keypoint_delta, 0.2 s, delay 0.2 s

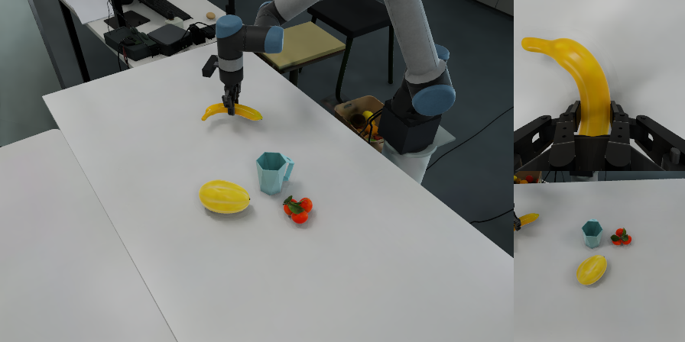R -78 896 1226, 1 100 0, 26 0 96, 33. Camera 955, 0 70 72, 100 0 0

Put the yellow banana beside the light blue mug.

R504500485509500532491500468
